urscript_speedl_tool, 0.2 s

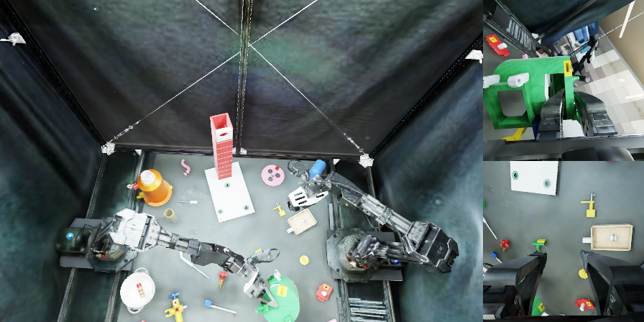R 225 1005 321, -32 95 -5, 87 31 39, 40. L 149 1039 14, 78 10 -61, -18 -91 -38, 10. Camera 1226, 4 90 44, 100 -4 0

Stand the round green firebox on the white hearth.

speedl(in_tool([-0.029, -0.059, -0.016, 0.24, -0.18, 0.67]), a=5) # right
rq_move(92) # right
speedl(in_tool([0.026, 0.030, -0.060, 0.08, -0.17, 0.66]), a=5) # left
rq_move(255) # left
